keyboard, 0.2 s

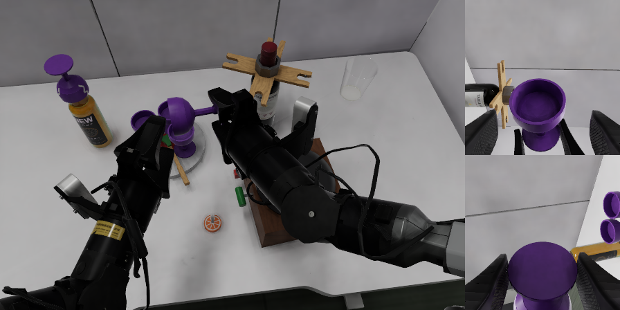R -19 412 321, -50 22 84, 5 97 -23, 49. L -100 408 266, 28 1 96, 0 -100 1, 69. Camera 694, 0 86 51, 100 0 0

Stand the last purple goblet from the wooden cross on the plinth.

R> x10
